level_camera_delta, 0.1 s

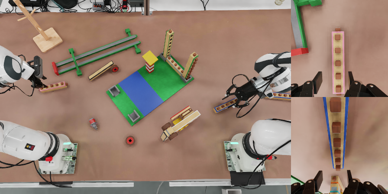R 461 957 323, -58 77 -27, 44 2 -90, 52. L -622 947 455, 12 99 1, 24 -1 -97, 53. Camera 1036, -1 94 35, 100 1 0

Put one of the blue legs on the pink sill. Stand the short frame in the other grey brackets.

R499512495497505501501 L503514498502500498501
